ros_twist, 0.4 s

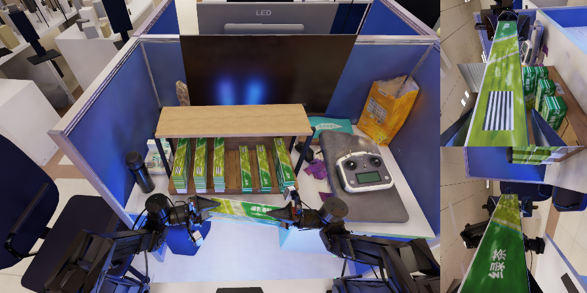R 209 -97 184, 11 99 0, 7 -1 -100, 34. L 242 63 185, 16 -99 1, 6 0 -100, 57. Camera -84 36 849, 66 1 -75, -1 -100 -3

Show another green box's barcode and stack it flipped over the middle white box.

right_twist: {linear: {x: 0.000, y: 0.000, z: 0.000}, angular: {x: 0.00, y: 0.01, z: 0.00}}
right_gripper: {position: 0.022}
left_twist: {linear: {x: -0.003, y: -0.021, z: -0.002}, angular: {x: 0.00, y: 0.01, z: 0.00}}
left_gripper: {position: 0.012}
